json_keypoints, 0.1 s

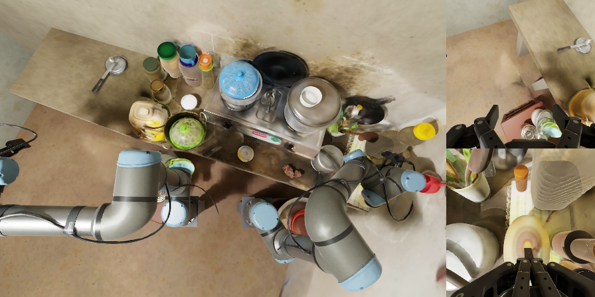R 238 -730 130, 32 -12 -94, -37 -93 0, 0. L 223 763 399, 35 19 -92, 71 -70 13, 88. Camera 73 -14 1192, 23 0 -97, 2 -100 0
{"right": {"points": [200.0, -715.5, 242.4, 241.7, -721.0, 129.6, 234.2, -739.6, 129.5]}, "left": {"points": [180.9, 740.2, 509.2, 260.9, 725.5, 405.9, 184.8, 800.3, 392.3]}}

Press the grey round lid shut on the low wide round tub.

{"right": {"points": [217.1, -721.8, 226.3, 258.6, -727.2, 113.4, 251.2, -745.8, 113.4]}, "left": {"points": [180.7, 740.4, 509.0, 260.7, 725.6, 405.7, 184.6, 800.4, 392.1]}}
